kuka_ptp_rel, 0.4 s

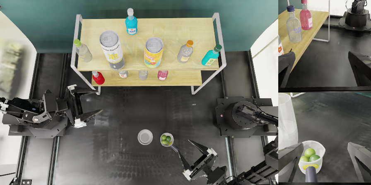R joints 63 21 33 115 -96 -33, -144 -186 136, 77 62 -16, 63 -78 2, 59. L joints -15 -42 68 -58 -37 50, 27 161 275, 28 -96 -7, -96 -28 1, 68. Camera -117 -4 894, 27 2 -96, 0 -100 -2

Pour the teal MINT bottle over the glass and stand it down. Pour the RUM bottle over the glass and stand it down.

R: PTP_REL {A1 -1.59, A2 -11.90, A3 4.66, A4 -0.64, A5 -1.69, A6 -7.07}
R: GRIP(60.3)
L: PTP_REL {A1 -4.04, A2 6.98, A3 -2.83, A4 -7.63, A5 -10.62, A6 2.00}
